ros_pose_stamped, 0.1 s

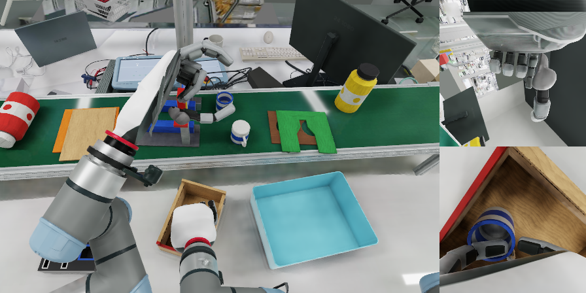R 399 40 60, 3 0 -100, 94 35 2, 11, tips -25 106 202, -23 134 206, -33 93 138, -54 91 136, -77 93 132. L 515 -24 520, 3 -100 0, 86 3 50, 67, tips 5 85 205, 6 173 204, 21 107 130, 41 110 127, 63 116 119. Camera 182 11 825, 56 -6 -83, -4 -100 5
right_pose: {position: {x: 0.3995, y: 0.0405, z: 0.0596}, orientation: {x: 0.569, y: 0.822, z: 0.006, w: 0.012}}
right_gripper: {position: 0.0107}
right_thumb: {thumb_x: -0.0253, thumb_y: 0.1065, thumb_z: 0.2016}
right_index: {index_x: -0.0230, index_y: 0.1338, index_z: 0.2060}
right_middle: {middle_x: -0.0333, middle_y: 0.0930, middle_z: 0.1379}
right_ring: {ring_x: -0.0541, ring_y: 0.0908, ring_z: 0.1362}
right_little: {little_x: -0.0769, little_y: 0.0932, little_z: 0.1318}
left_pose: {position: {x: 0.5148, y: -0.0241, z: 0.5203}, orientation: {x: 0.608, y: 0.362, z: -0.343, w: 0.618}}
left_gripper: {position: 0.0675}
left_thumb: {thumb_x: 0.0050, thumb_y: 0.0847, thumb_z: 0.2046}
left_index: {index_x: 0.0058, index_y: 0.1727, index_z: 0.2042}
left_middle: {middle_x: 0.0207, middle_y: 0.1066, middle_z: 0.1302}
left_ring: {ring_x: 0.0412, ring_y: 0.1095, ring_z: 0.1266}
left_little: {little_x: 0.0626, little_y: 0.1156, little_z: 0.1189}

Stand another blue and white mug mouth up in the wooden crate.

right_pose: {position: {x: 0.4002, y: 0.0415, z: 0.0841}, orientation: {x: 0.569, y: 0.822, z: 0.006, w: 0.012}}
right_gripper: {position: 0.0170}
right_thumb: {thumb_x: -0.0252, thumb_y: 0.1069, thumb_z: 0.2013}
right_index: {index_x: -0.0229, index_y: 0.1333, index_z: 0.2057}
left_pose: {position: {x: 0.5148, y: -0.0238, z: 0.5205}, orientation: {x: 0.608, y: 0.362, z: -0.342, w: 0.618}}
left_gripper: {position: 0.0751}
left_index: {index_x: 0.0059, index_y: 0.1718, index_z: 0.2041}
